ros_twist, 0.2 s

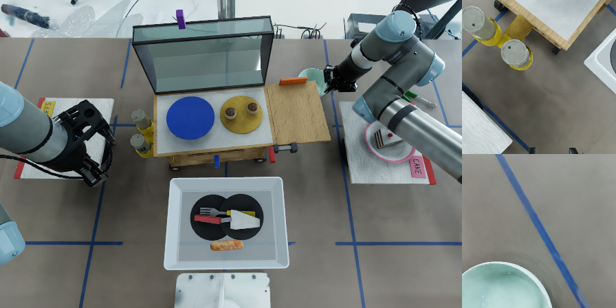R 704 -388 45, 12 19 -98, -52 -83 -22, 3. L 355 283 242, 0 0 -100, -73 -68 0, 36. Camera 177 -26 811, 35 -1 -94, -2 -100 0

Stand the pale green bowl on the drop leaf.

right_twist: {linear: {x: 0.001, y: 0.003, z: 0.031}, angular: {x: -0.01, y: 0.00, z: 0.01}}
right_gripper: {position: 0.000}
left_twist: {linear: {x: 0.000, y: 0.000, z: 0.000}, angular: {x: 0.00, y: 0.00, z: 0.00}}
left_gripper: {position: 0.036}
